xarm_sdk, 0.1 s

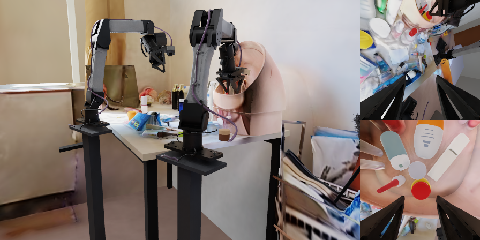R 392 -195 181, 23 -5 -97, -25 -97 -1, 60. L 295 136 280, -6 -71 -70, -53 -57 62, 56. Camera -655 -873 305, 71 67 -20, 69 -73 0
right.set_servo_cartesian([391.7, -195.3, 180.8, -179.2, -13.8, -14.9])
right.set_gripper_position(572)
left.set_servo_cartesian([294.7, 135.9, 280.5, 138.3, -20.0, -25.7])
left.set_gripper_position(532)

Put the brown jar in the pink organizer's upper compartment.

right.set_servo_cartesian([357.0, -199.5, 211.7, -179.9, -13.9, -13.8])
right.set_gripper_position(565)
left.set_servo_cartesian([294.8, 135.7, 280.7, 138.3, -20.0, -25.7])
left.set_gripper_position(534)
